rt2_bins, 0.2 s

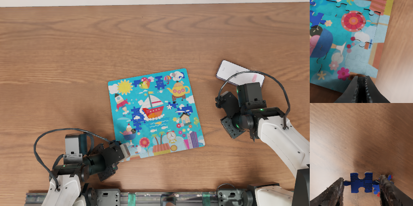R 251 -214 46, 23 5 -97, 54 -84 8, 41. L 138 157 20, 28 -60 -75, -90 -43 1, 0. Camera 27 30 890, 33 1 -95, 0 -100 -2

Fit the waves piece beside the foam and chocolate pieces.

0 127 151 132 128 129 122 153 128 128 128 129 128 128 255
